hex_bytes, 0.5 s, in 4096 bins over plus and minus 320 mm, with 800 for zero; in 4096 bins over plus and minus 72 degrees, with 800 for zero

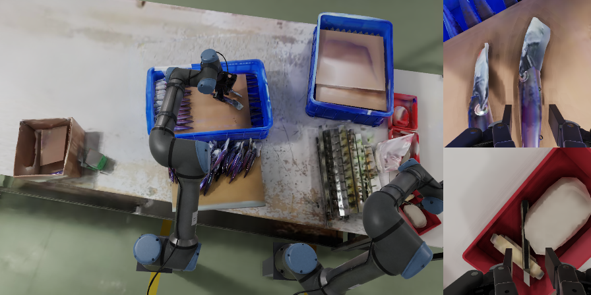R 907 1537 364, -1 100 0, -37 0 -93, 35. L 16 1535 909, 24 97 -11, -41 0 -91, 40. Camera 1629, 0 93 38, 100 0 0

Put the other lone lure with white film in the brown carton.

8008008008008008009947FB8048338007FA7ECFEE
